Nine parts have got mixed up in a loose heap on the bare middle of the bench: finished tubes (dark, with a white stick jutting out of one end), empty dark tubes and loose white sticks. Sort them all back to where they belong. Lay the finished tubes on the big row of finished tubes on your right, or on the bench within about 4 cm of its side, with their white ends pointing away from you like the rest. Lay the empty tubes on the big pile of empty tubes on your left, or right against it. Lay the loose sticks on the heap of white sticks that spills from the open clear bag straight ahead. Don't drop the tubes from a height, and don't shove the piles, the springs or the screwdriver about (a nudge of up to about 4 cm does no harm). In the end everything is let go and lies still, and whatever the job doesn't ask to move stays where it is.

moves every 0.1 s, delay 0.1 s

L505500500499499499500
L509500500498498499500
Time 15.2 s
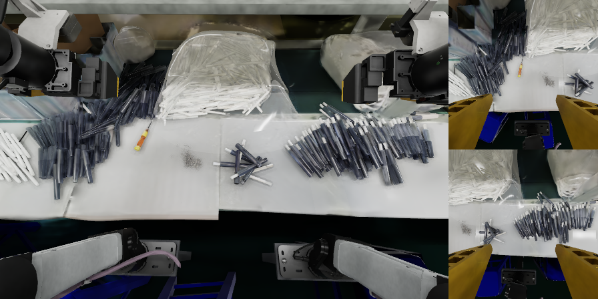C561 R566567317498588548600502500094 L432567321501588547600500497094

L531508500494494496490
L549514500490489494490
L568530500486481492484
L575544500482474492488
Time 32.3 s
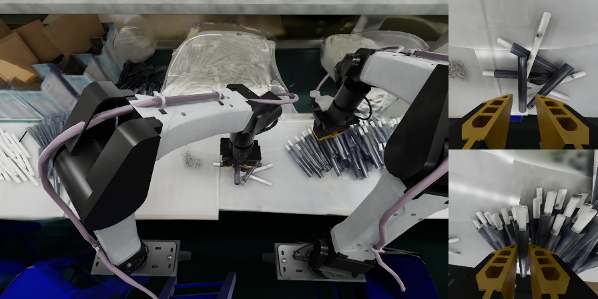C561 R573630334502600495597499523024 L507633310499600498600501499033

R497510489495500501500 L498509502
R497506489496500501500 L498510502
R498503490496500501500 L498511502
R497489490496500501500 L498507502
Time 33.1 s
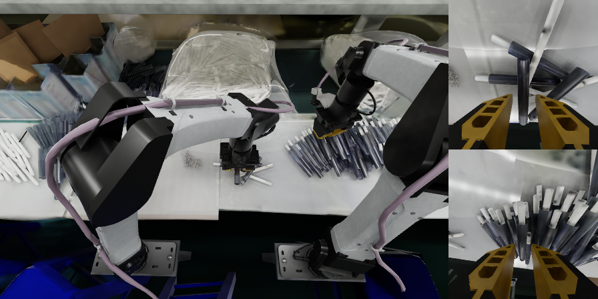C561 R573625333501600490597501523023 L507637310499600498600501499033

R498487498 L499500503
R498490497 L499500502
R498491496
R498491496
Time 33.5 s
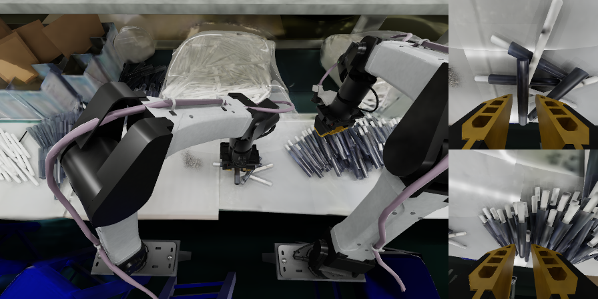C561 R573624333501600490597501523023 L507637310499600499600501499033

R498491498
R499492499
R499496499
hold
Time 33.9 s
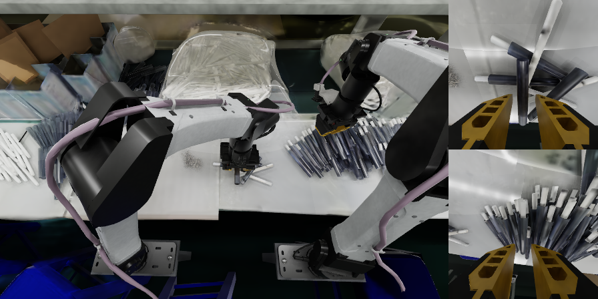C561 R573622332502600492597500523023 L507637310499600499600501499033

hold
hold
hold
L500500501500500500468
L500500501500500500468
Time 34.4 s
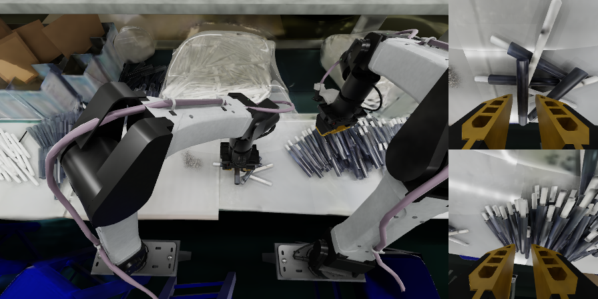C561 R573622332502600492597500523023 L507637310499600499600501499013

L500500501500500500488
L500499501500500500487
L500499501500500500487
R496500499 L499496501
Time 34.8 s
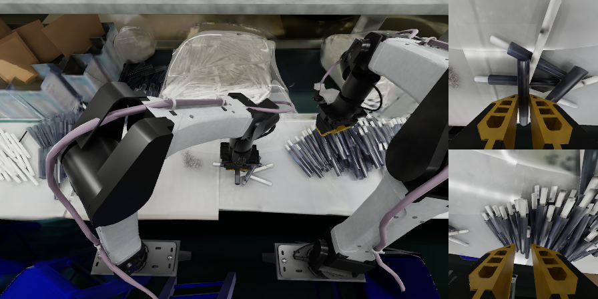C561 R573622332502600492597500523023 L507637310499600499600501499013

R493501499500501500500 L499493501
R474501498500507500500 L492478501
R453502497501511500500 L487463502
R429503494501517500500 L468450508504497497490
R416504493502523500500 L454441514508496494490
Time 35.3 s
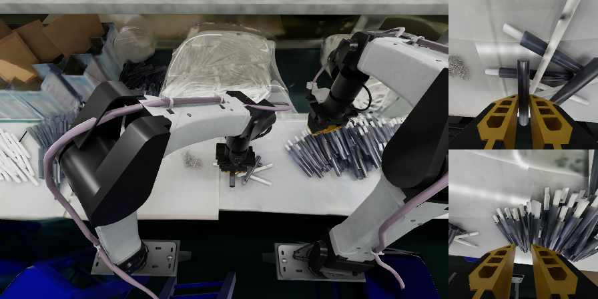C561 R561621331503600492598499517023 L501633308494600494600506499014

R410504495503528501506 L432452513510495495490
R409505495503531502506 L417472507508495499490
R414507495503532502506 L409488504506496501490
R417509497503532502500 L409493504506497502490
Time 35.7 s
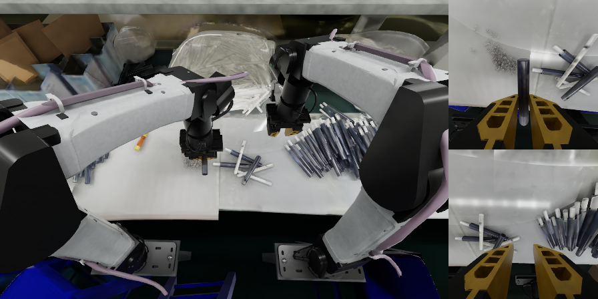C561 R531621329502600497600498497029 L475622312498600500599502511014

R436521502502528501500 L411493505507499501490
R453534503500523501500 L412492505507500501490
R476535502498516499500 L412493504507501501490
R491530500497510499500 L412494504507502501490
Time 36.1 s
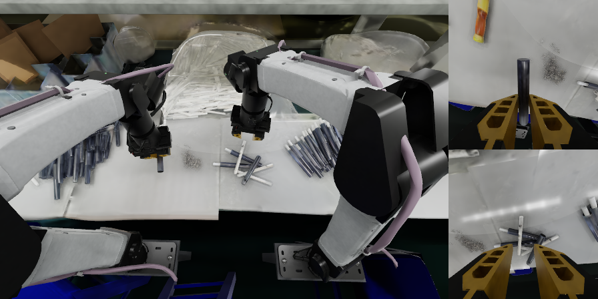C561 R512625330498600502597502476030 L444621314497600505598501522014

R498524497496505498500 L413494503506503501490
R500521495495502498500 L415494503506503501490
R500519495495501498500 L416494505506503500490
R500519495496500498500 L416493511508503500490
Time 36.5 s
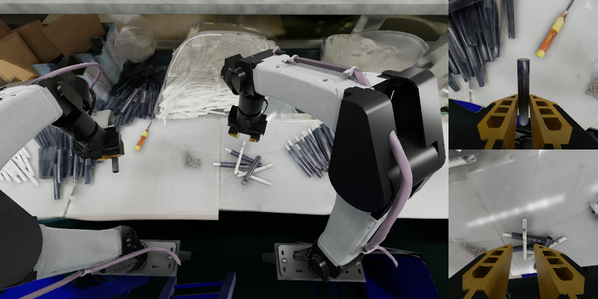C561 R512626330498600503596503471030 L412622313495600508595503530014

R500519495496500498500 L418494513509503500490
R500519495496500498500 L421496514509503499490
R500515496496500498500 L439506513508503499490
R499509498 L454515512508503499490
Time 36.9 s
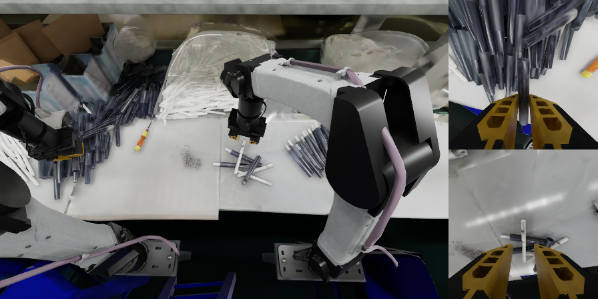C561 R512630329499600500596500471030 L384625315493599512594502534014

R499503499 L478512510506504499490
L490505509505503499490
L497496509505503500490
L498494508505502499490
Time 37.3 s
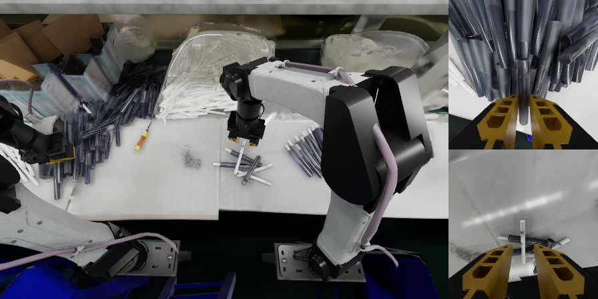C561 R512630329500600499596500471030 L379630315494599513595501531014

L499494507505501499490
L499494507505500499490
L499494507505500499490
L499494506504500499490
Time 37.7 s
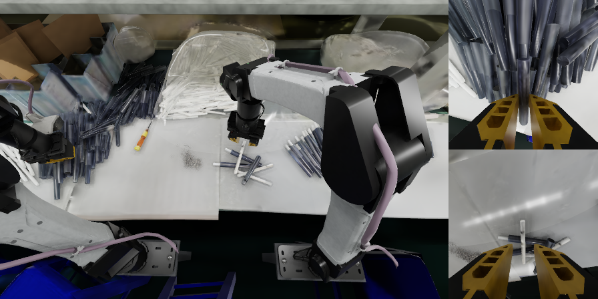C561 R512630329500600499596500471030 L379630316495599514595501531014

L499494506504500499490
L498494505503500500490
L498495504
L498496502
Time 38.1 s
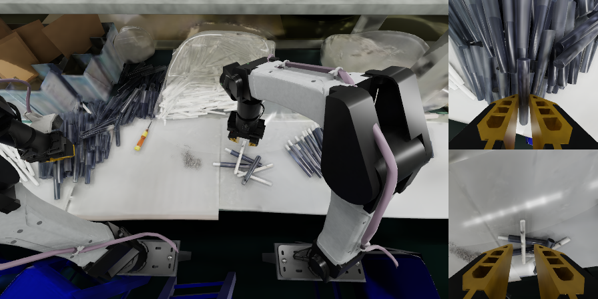C561 R512630329500600499596500471030 L379629317496598517595499531014

L499498501
hold
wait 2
R500508501 L500502500
R499516502 L500506500
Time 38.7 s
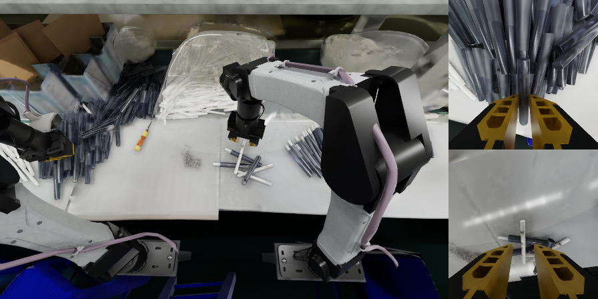C561 R511631330499600500596501471030 L379629317496598518595499531014

R500518500 L500509499500500500509
R501517498 L503513497
R502515498 L505514495498500498514
R501513499 L507514492497500497510
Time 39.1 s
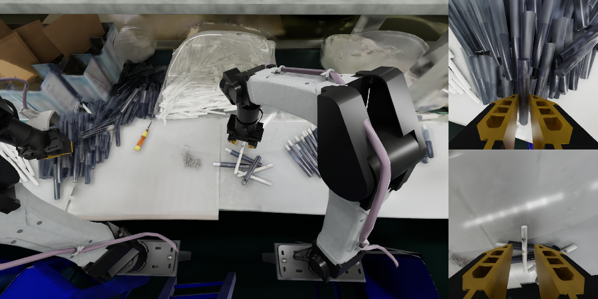C561 R511636330499600500596501471030 L377629319492598521595501530020

R501513498 L508511492496500497500
R502514498 L508508492496500497500
R502510498 L508495490496500497500
R501507499 L508481489497500497500
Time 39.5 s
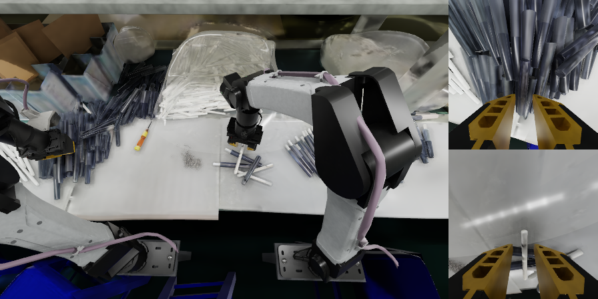C561 R511639330499600500596501471030 L378629318495598519595499530024

R501504500 L503476493
R501503500 L498473498
R501503500 L499481499
R500502500 L501488499
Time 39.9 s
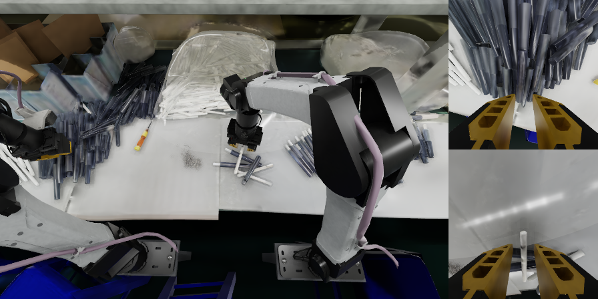C561 R511639330499600499596500471030 L379623316496598517595499531024

R501502500 L502493499
L502494498
L502494499
L502494499
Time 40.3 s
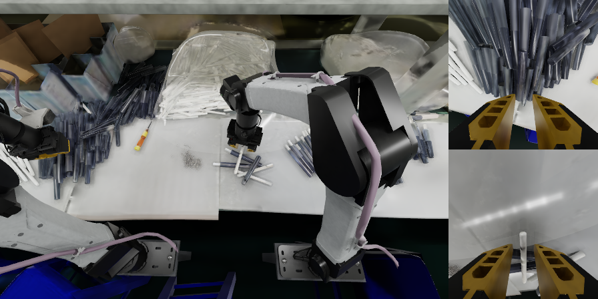C561 R512640329500600499596500471030 L379623316496598517595499531024

L501495499
L501496499
hold
hold
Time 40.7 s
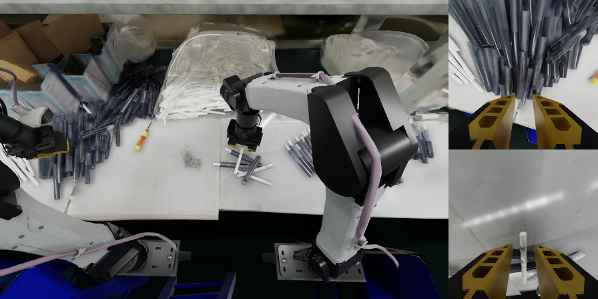C561 R512640329500600499596500471030 L379622316495598518595499530024

hold
hold
R500500501500499500470
R500500500500499500470
R500500500500500500491
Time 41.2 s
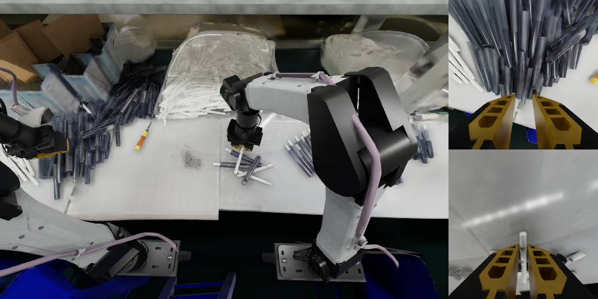C561 R512640329500600499596500471008 L379622316495598518595499530024

R500499500500500500494
R500499500500500500494
R499499501500500500494
R499497501
R500494501
R499478502501499500494
R497463504502498500494
R487449518509487502493
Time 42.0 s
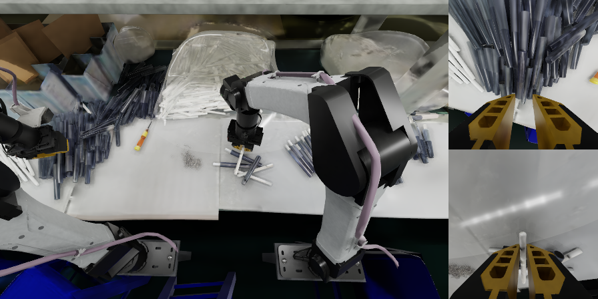C561 R512637328502600495596497471008 L379622316495598518595499530024

R477441530517477503493
R466448542525461500493
R461458547530450496493
R460471552533443490493
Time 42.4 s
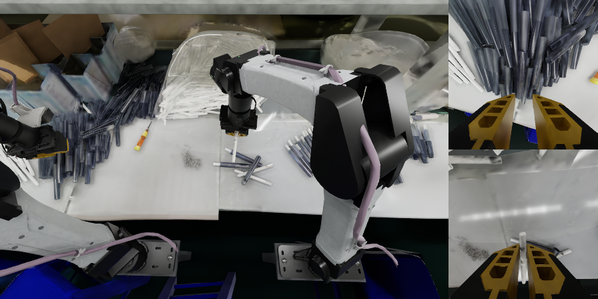C561 R502626339497599514600503501008 L379622316495598518595499530024

R461479554534441483493
R463488553533441475493
R464495552533443468493
R464496551531445462493
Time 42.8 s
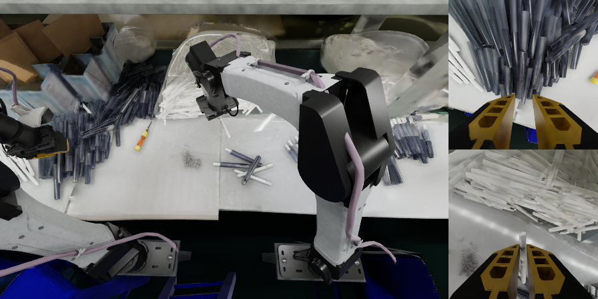C561 R487622357491588547582480554008 L379622316495598518595499530024

R464493551529448459493
R463490552523450457493
R463490551517452456493
R469493542512459461493
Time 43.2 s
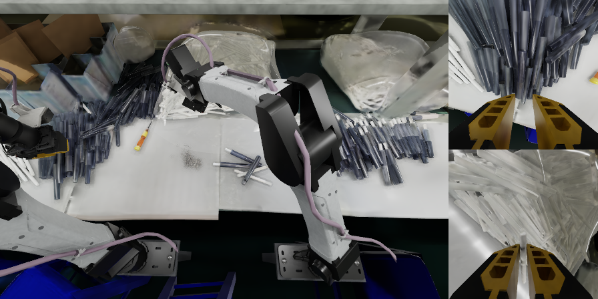C561 R473623374492577563531442575008 L379622316495598518595499530024

R474497533508466468493
R484502519506477478493
R490505511505486487493
R495502503503493493493
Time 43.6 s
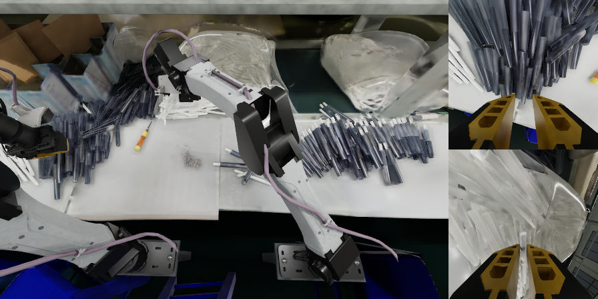C561 R468626382494576565493435576008 L379622316495598518595499530024

R496496503503497497493
R496493503503498499493
R496493503503499499493
R496493503
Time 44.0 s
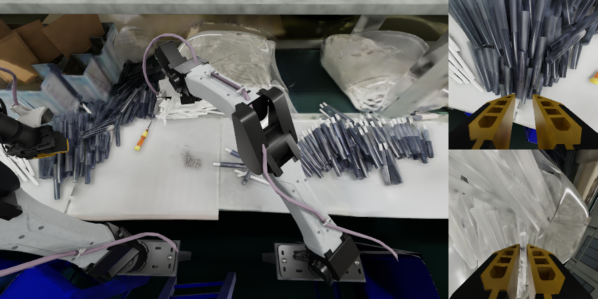C561 R468627382494576565489435575008 L379622316495598518595499530024

R496493503
R497495501
R498497500
R498498500
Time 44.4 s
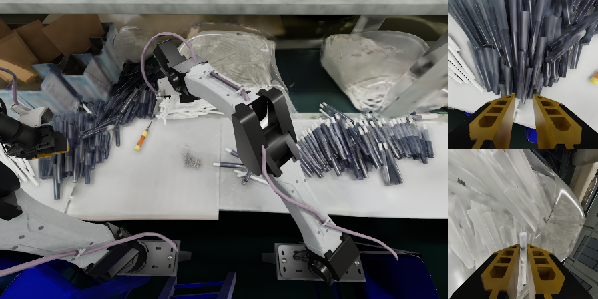C561 R467625383494575566489434574008 L379622316495598518595499530024

hold
hold
hold
hold
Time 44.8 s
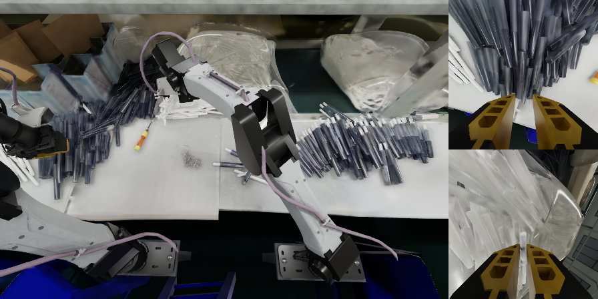C561 R467625383494574567489433574008 L379622316495598518595499530024

hold
R500505500 L500499500
R500510500 L500498500
R501514499499500500514 L500498500
R503521497 L499497501
R504522495497500498508 L499497501
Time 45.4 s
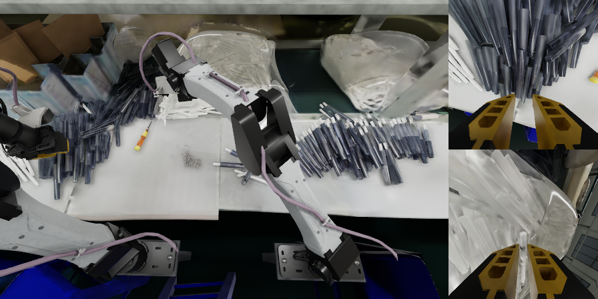C561 R466625384492572569490431572020 L379622316496598517595499530024

R504518495497500498500 L498498502
R505515495497500498500 L498498502
R504512495497500498500 L498498502
R505512495497500498500 L498498502
